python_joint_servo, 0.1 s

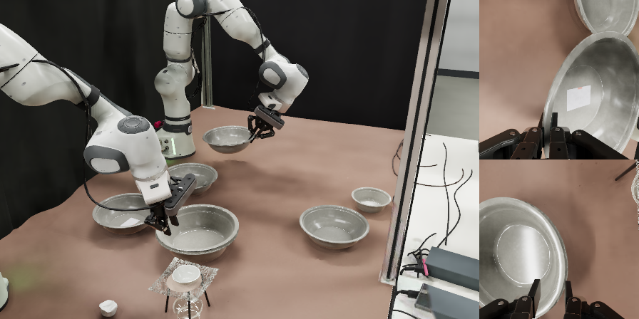R joints 32 -2 3 -144 26 152 19, 398 -208 154, 3 29 -96, -11 -95 -29, 31. L joints 6 7 -7 -133 -6 107 81, 357 497 134, -54 -11 -83, -82 -16 55, 8. Camera 984 -1109 860, -35 83 -43, 92 39 0
right.servo_j([0.565, -0.030, 0.060, -2.511, 0.451, 2.650, 0.329])
right.gripper.move(0.031)
left.servo_j([0.110, 0.116, -0.131, -2.320, -0.104, 1.863, 1.413])
left.gripper.move(0.008)

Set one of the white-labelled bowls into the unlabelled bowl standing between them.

right.servo_j([0.567, -0.031, 0.062, -2.513, 0.453, 2.653, 0.336])
right.gripper.move(0.032)
left.servo_j([0.108, 0.117, -0.133, -2.321, -0.108, 1.868, 1.403])
left.gripper.move(0.000)
